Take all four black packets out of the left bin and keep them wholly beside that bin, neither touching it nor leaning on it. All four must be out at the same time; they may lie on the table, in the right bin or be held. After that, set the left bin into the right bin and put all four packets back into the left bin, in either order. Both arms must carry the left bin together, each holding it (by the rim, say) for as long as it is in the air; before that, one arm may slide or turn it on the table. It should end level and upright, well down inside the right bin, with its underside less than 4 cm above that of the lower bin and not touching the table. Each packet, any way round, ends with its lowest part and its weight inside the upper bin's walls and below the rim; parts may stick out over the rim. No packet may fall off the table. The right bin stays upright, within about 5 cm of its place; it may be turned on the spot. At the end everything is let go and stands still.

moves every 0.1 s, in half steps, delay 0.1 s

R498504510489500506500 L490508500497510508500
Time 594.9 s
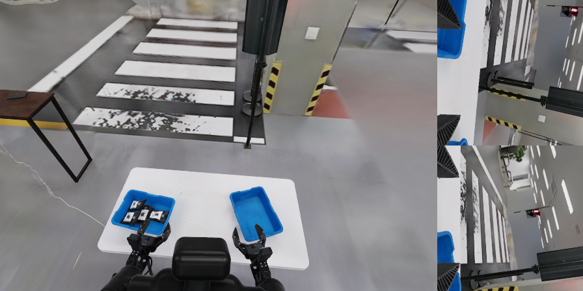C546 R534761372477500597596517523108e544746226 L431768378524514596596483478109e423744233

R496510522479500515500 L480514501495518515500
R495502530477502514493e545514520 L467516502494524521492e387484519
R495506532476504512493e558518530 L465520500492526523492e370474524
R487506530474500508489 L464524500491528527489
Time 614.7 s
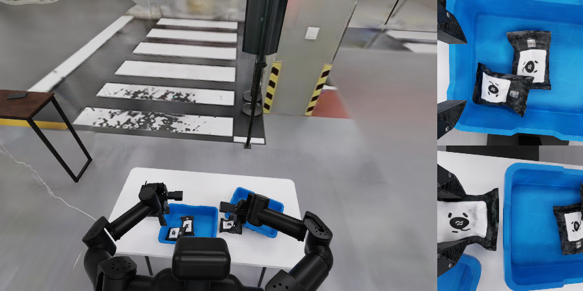C546 R521799380469595502507500600059e594709325 L432802389513596477501477403080e388730330

R511500496 L528502478e500484514
R507500497 L521502483496500499500e495478515
L510498490
L510502490498498502500
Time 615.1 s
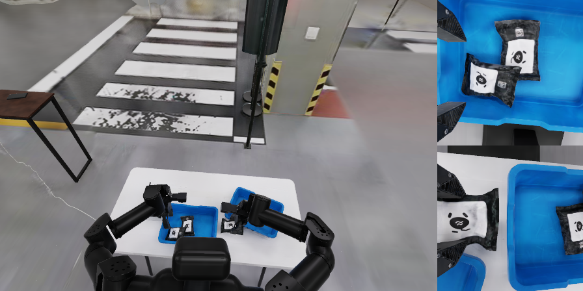C546 R522799379470595502508500600058e595709324 L437801385514596474502473404084e388728332

L512502490
L512502490496500501500e500482514
L512502492e499478516
L505500495
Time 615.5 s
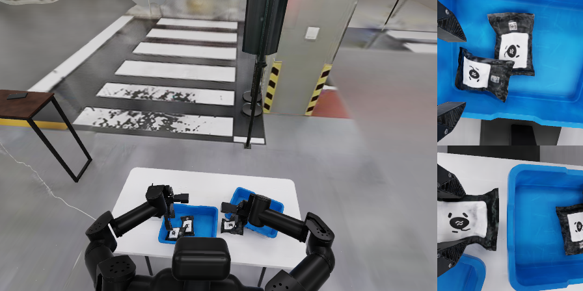C546 R522799379470595502508500600058e595709324 L440802383514595472502471404084e389727333

L503502494
L501502496
Le497492504
Le497492504
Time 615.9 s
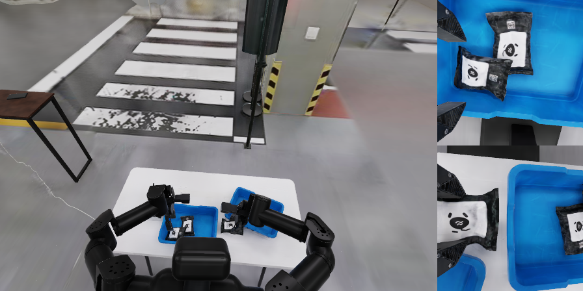C546 R522799379469595502508500600058e595709324 L441802382513595471502471404084e389725334

L496500501
L496502499
hold
hold
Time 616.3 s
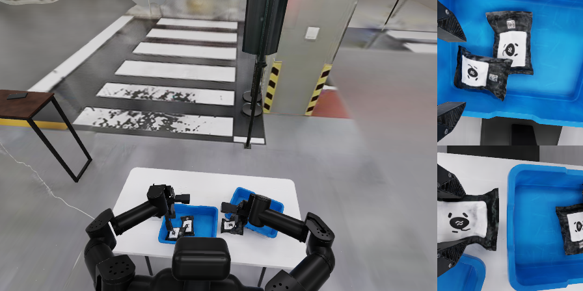C546 R522799379469595502508500600058e595709324 L441802382513595472502471404084e389725335

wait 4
L507520495498506500500
L514540488498514500500
L518558479498516500500
L514566478500512500500
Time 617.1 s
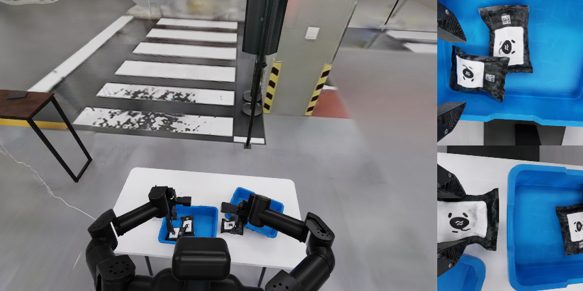C546 R522799379469595502508500600058e595709324 L443807381512595471497471404084e390726335

L508566477
L506562477
L503548480e509512497
L503538484e508508499
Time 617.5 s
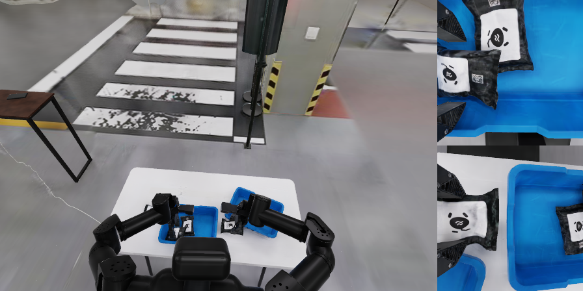C546 R522799379469595502508500600058e595709324 L445819377511595471493471405084e392731333

L500522498506500501500
L501514504512500500500
L501508504514500498500
L501508506514498498500
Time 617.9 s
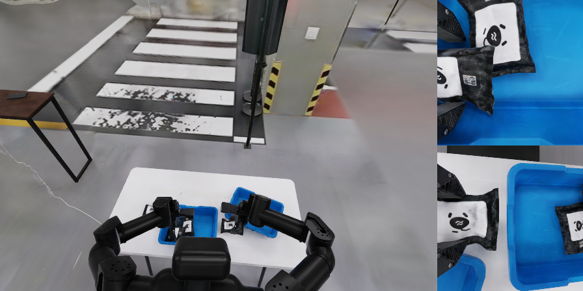C546 R522799379469595502508500600058e595709324 L445823377511597476493477403084e392732332

L501504518510498500500
L501502531506500499500
L501500527508500499500
L501500516508498501500
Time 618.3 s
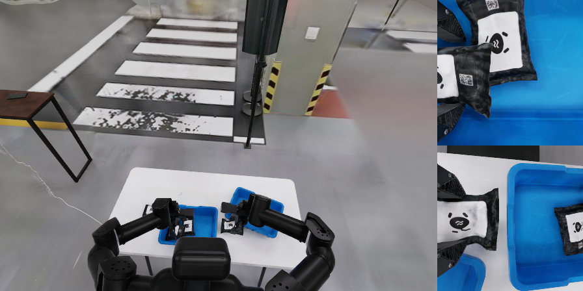C546 R522799379469595502508500600058e595709324 L445824381511598483494484402084e391732330

L503500496516498499500
L500500486527498499500
L499500480516498499460
L504498489502500498460
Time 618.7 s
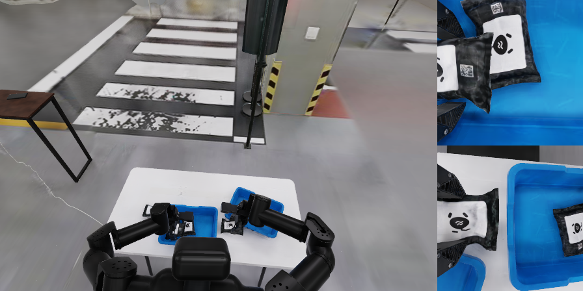C546 R522799379469595502508500600058e595709324 L445824381511599497496497400080e388733327

L502498500500500500464
L500502502500500500472
L502484502500500500472
L502464500500500500472
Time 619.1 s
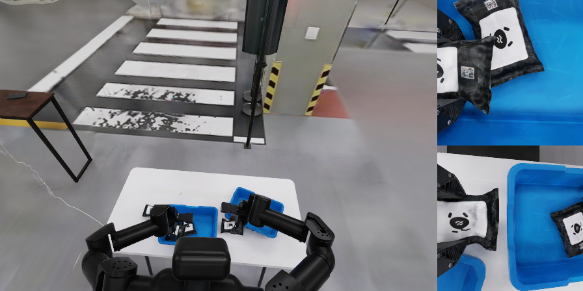C546 R522799379469595502508500600058e595709324 L445824380512599497496497400069e386733326

L501436504
L499422504
L495416507
L489418506
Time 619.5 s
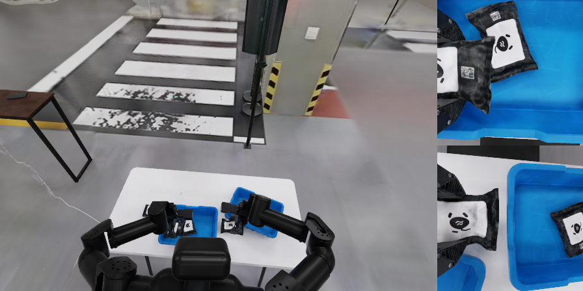C546 R522799379469595502508500600058e595709324 L445811380512599496496497400069e383729327

L483436507
L483454507
L489478502
L498492502
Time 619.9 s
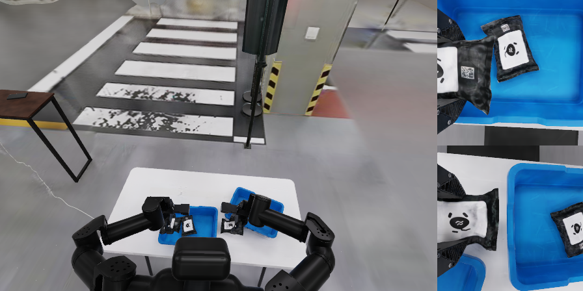C546 R522799379469595502508500600058e595709324 L441800381512599497496498400069e379723327

hold
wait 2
L478500500501500496490
L457500501501502494490
L437500503501500492490
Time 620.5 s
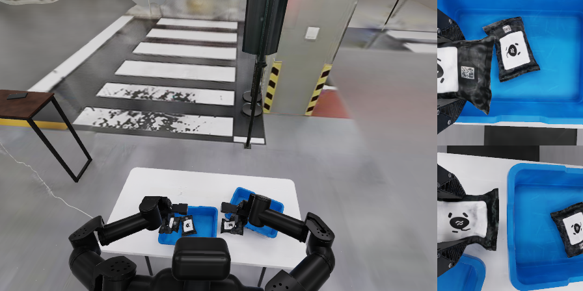C546 R522799379469595502508500600058e595709324 L439799381514599497495498400069e377722324

L433500503500500490490
L424500503500498490490
L426502504502500490490
L427502502501500492490
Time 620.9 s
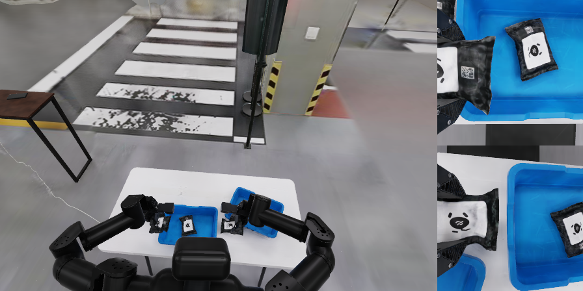C546 R522799379469595502508500600058e595709324 L426799381522598498493499400069e368715315

L427502502499500492490
L426504504500500490490
L424508503501498492490
L437528501501498494490
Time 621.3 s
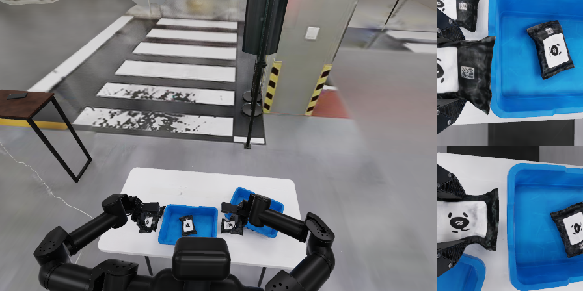C546 R522799379469595502508500600058e595709324 L411799381529596498492500400069e363709309

L449546499499500494490
L470564497
L486572498
L501572496
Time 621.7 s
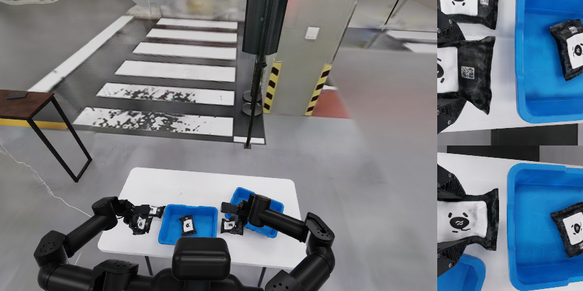C546 R522799379469595502508500600058e595709324 L403809382532595499493501400069e363711308

L499570496
L499558496e518542503
L499546496e516536501
L500524498500498500515
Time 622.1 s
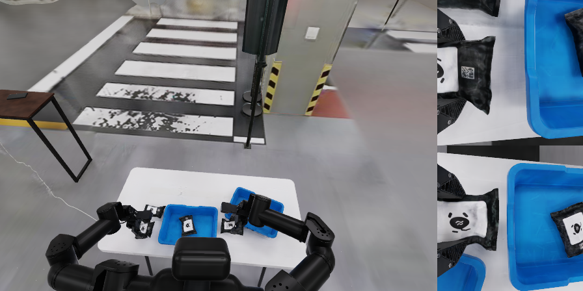C546 R522799379469595502508500600058e595709324 L403821382532595498492500400069e367718310

L500508500500500500515
L492482499500500500512
L486458500500500500505
L475426504
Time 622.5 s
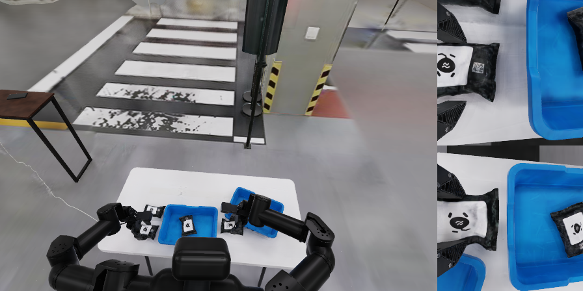C546 R522799379469595502508500600058e595709324 L402821381532595498493500400081e366718309

L473408503500498498500
L495418507503484494500
L519438505506472491500
L543470497504470487500
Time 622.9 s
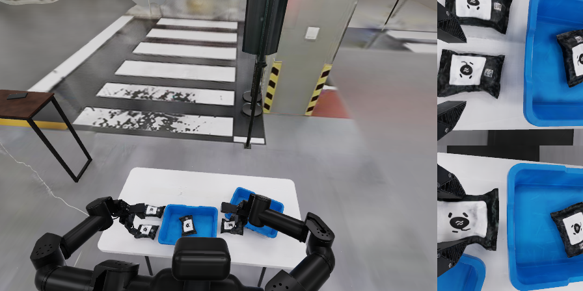C546 R522799379469595502508500600058e595709324 L399804383535594502502502400081e362708305

L547490496504468487500
L554502493502466486500
L554500495502466488500
L554500495504466489500
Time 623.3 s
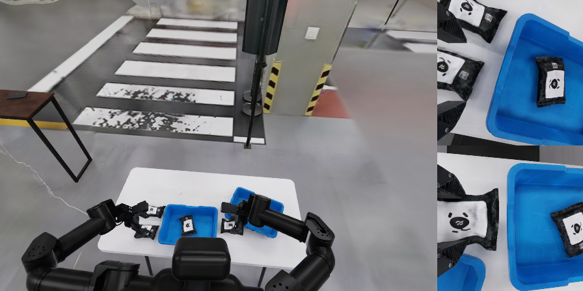C546 R522799379469595502508500600058e595709324 L409802383542589516528504404081e359703302

L556500495504466489500
L554502493502464490500
L558500496500464490500
L560500496497466491505
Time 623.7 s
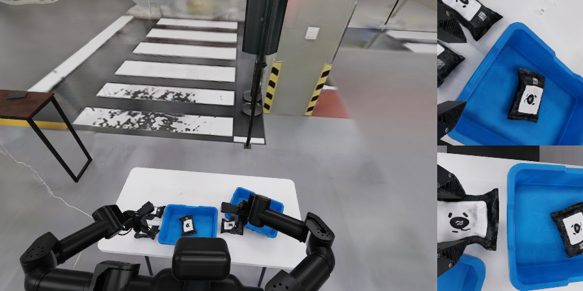C546 R522799379469595502508500600058e595709324 L420802383542586530554503416081e359703302

L560500496499464494505
L561498498497464495500
L560500496494464497500e523568508
L561496500494464499500e532580512
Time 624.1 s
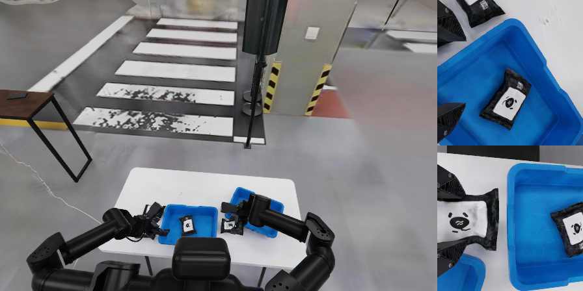C546 R522799379469595502508500600058e595709324 L431802383534585540575500434086e362711303

L562500496490464498500
L559498502490464500500
L556498506489464502500
L556498504489466504500
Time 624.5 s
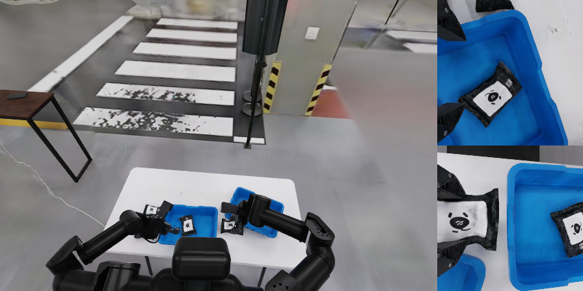C546 R522799379469595502508500600058e595709324 L442802382521588542591498458086e370726307

L555500499487468504500
L536502500492480501500
L530502501494484501500
L526502500493480503500
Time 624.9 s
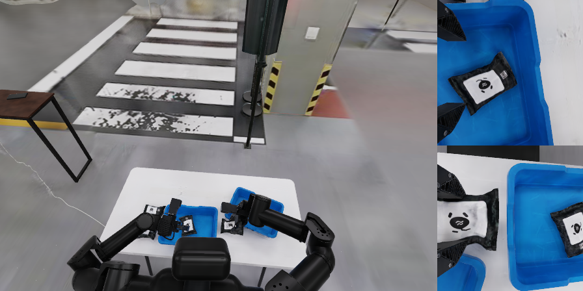C546 R522799379469595502508500600058e595709324 L451802382511592539597498477086e381737312

L535502496492482501500
L523502498494484501500
L520502499496488501500
L516502499496490501500e511498520
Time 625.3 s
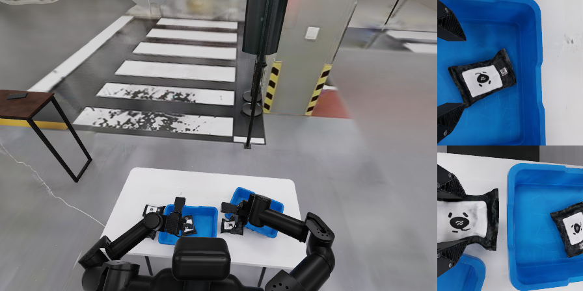C546 R522799379469595502508500600058e595709324 L456802382504593535599499490086e387742314

L518502499496490501500e506492521
L512500502497490504500
L516502499496492501500
L513502498496494499500
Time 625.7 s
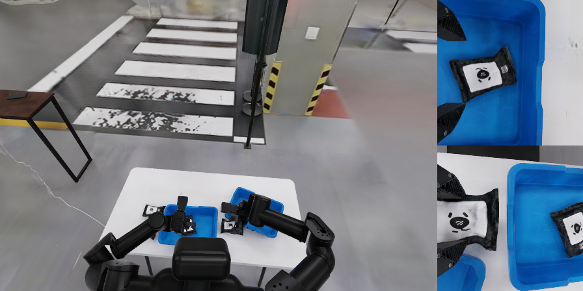C546 R522799379469595502508500600058e595709324 L459802382501594533600500497086e389742317

L506502501e496488513
Le492486513
hold
hold
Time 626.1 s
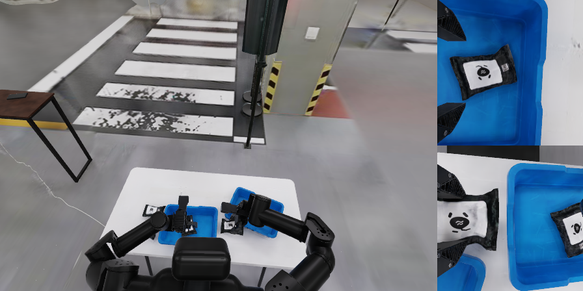C546 R522799379469595502508500600058e595709324 L460802382500595532600500499086e390741319

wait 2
L503506507500488500505
L504512513500474500505
L505524519500466502505
L504532523500464502500e531512511
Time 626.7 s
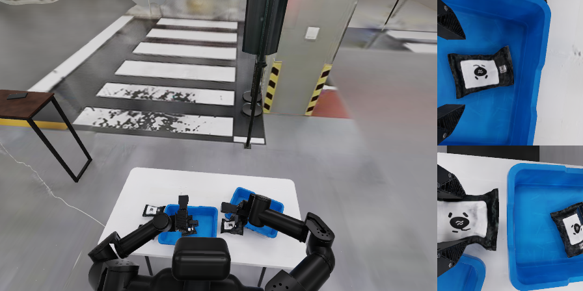C546 R522799379469595502508500600058e595709324 L461803384496595532599500512089e393743319

L502550523498476500500e518502515
L494562523500492500500
L490564521
L491562519
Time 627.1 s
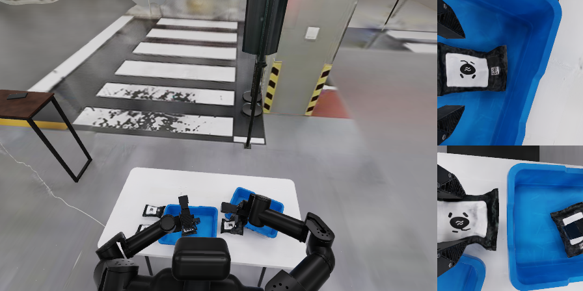C546 R522799379469595502508500600058e595709324 L461814389492595531597500525091e397745321

L493550515
L492540513
L495520507500500502460
L496506501500500502460
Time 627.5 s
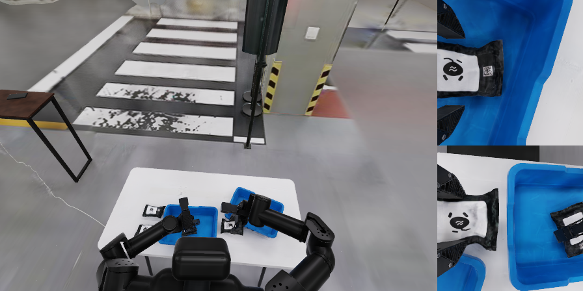C546 R522799379469595502508500600058e595709324 L460823392492595531597500526088e400746321

L500500502500500500460
L500500502500500500474
L498502500500500500482
L498502500500500500482
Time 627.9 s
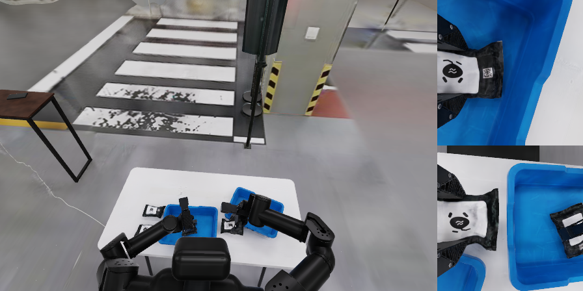C546 R522799379469595502508500600058e595709324 L460823392492595531597500526059e400746322

L498502500500500500482
L498504500
L498504500
L498482500
L498460500e486482512
L501424504e479474519
L501402506
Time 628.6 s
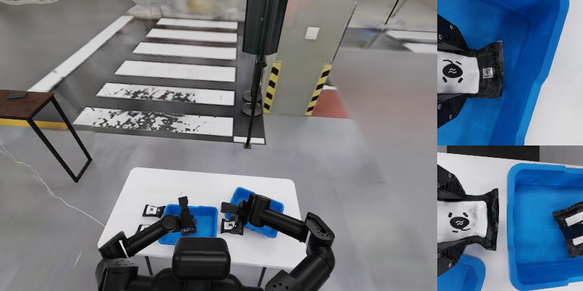C546 R522799379469595502508500600058e595709324 L460818391491595530597501526059e398744323

L506404515504506501490
L503414527504512501490
L503442541506524499490
L503468555506534499490e486446546
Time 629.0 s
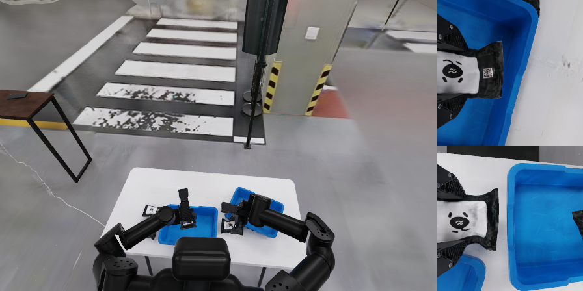C546 R522799379469595502508500600058e595709324 L461801394494595531598501518059e395739328

L498486557506536503490e494444548
L496490560507534505490
L500496557506534503490
L502494557506534503490
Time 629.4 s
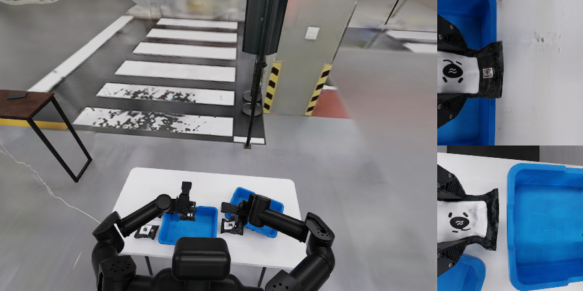C546 R522799379469595502508500600058e595709324 L462799405502594535600501491059e395729336

L500492557506534503490
L502494557506536501490
L500494559506536503490
L500494557506534503490
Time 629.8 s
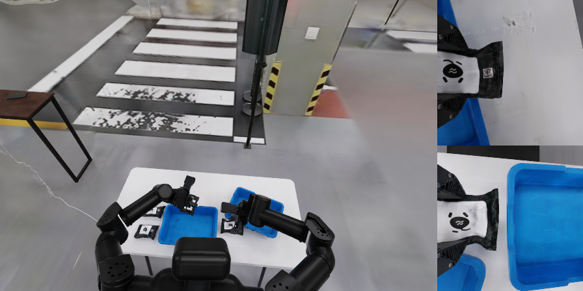C546 R522799379469595502508500600058e595709324 L463799415512592536593502464059e399722343

L504492558506534503490
L501494555506536503490
L503492555506536503490
L499494553506532503490
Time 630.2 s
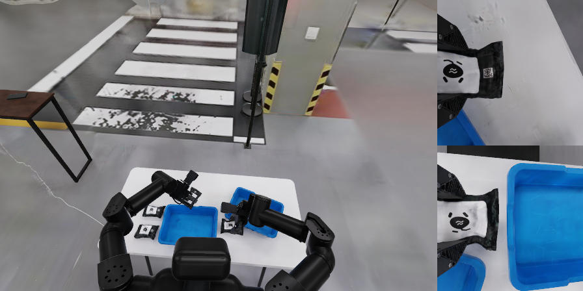C546 R522799379469595502508500600058e595709324 L464799426521592534580504441059e404715349

L502494535504520503490
L499496528504516503490
L503496531504520501490
L499496530504518503490
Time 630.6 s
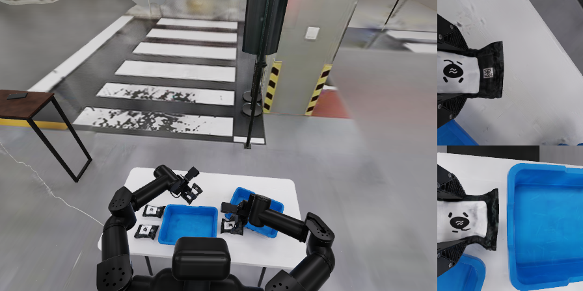C546 R522799379469595502508500600058e595709324 L464799433526591532569505428059e409710352

L500496524504514503490
L503496521504512501490
L501498518504510501490
L501498518502510500490
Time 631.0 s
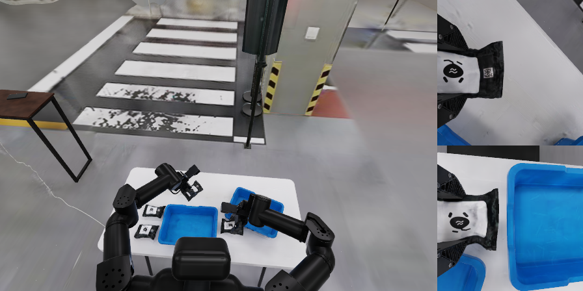C546 R522799379469595502508500600058e595709324 L465799438529591531561507421059e412708354

L503496517502512500490
L501496518504510503490
L500498512502506502490
L501496506
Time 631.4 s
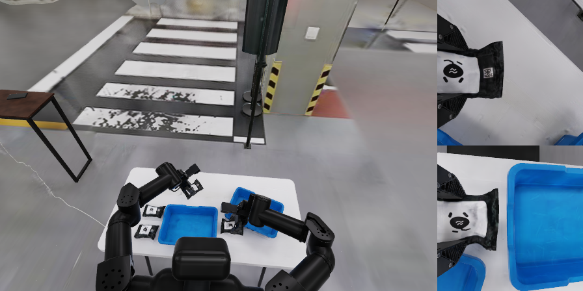C546 R522799379469595502508500600058e595709324 L465799440530591529555508417059e414708355

L499496504
L501496504
L502498502
L502498502
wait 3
L508498479500508500490
L513500458500516502490
